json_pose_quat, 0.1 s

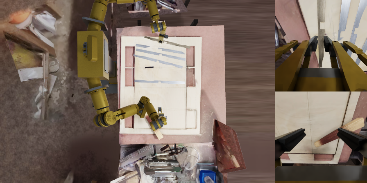R 425 -462 128, -1 0 -100, 0 -100 0, 91. L 469 220 43, 4 -2 -100, -27 -96 1, 19. Camera 278 -312 2025, -2 4 -100, 100 -2 -2
{"right": {"position": [0.425, -0.462, 0.128], "rotation": [0.000, 1.000, 0.001, -0.003], "gripper": 0.091}, "left": {"position": [0.469, 0.220, 0.043], "rotation": [0.006, 0.991, -0.134, 0.022], "gripper": 0.019}}

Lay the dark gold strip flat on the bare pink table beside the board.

{"right": {"rotation": [0.001, 1.000, 0.000, -0.002]}, "left": {"position": [0.468, 0.220, 0.040], "rotation": [0.005, 0.990, -0.139, 0.022]}}
